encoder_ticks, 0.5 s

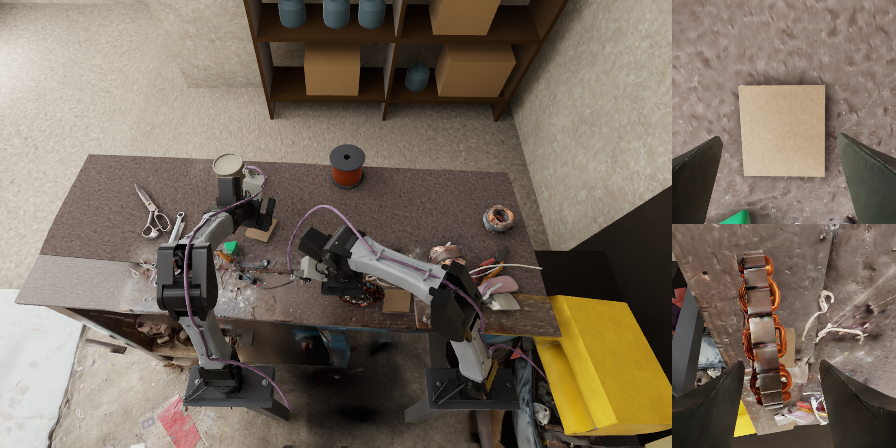R joints 58 118 105 -74 7 -29, 233 -14 117, 13 -3 -99, 99 -6 13, 56. L joints 1 108 72 -12 13 16, 473 293 75, 66 -21 -72, -33 -95 -2, 87. Camera -141 23 995, 54 2 -84, 1 -100 -2
2704,3390,3243,1200,2132,1721,56,2063,3279,2872,1909,2193,2230,87

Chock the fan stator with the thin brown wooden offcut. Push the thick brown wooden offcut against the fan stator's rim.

2705,3361,3238,1204,2129,1721,87,2063,3286,2872,1911,2193,2230,87
